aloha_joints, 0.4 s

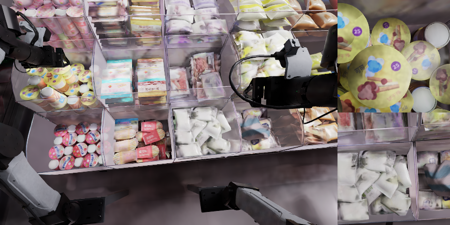R joints -14 76 98 -83 -7 -11, 274 -325 356, 49 1 -87, -2 -100 -2, 98. L joints 9 125 124 -61 7 9, 526 346 221, 47 -4 -88, -4 -100 3, 86. Camera 83 -38 705, 39 -7 -92, -8 -100 4
[0.160, 2.188, 2.160, -1.066, 0.114, 0.163, 0.88, -0.236, 1.324, 1.705, -1.450, -0.120, -0.184, 1.00]

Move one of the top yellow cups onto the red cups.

[0.158, 2.249, 2.224, -1.083, 0.097, 0.180, 0.87, -0.236, 1.324, 1.705, -1.450, -0.120, -0.184, 1.00]
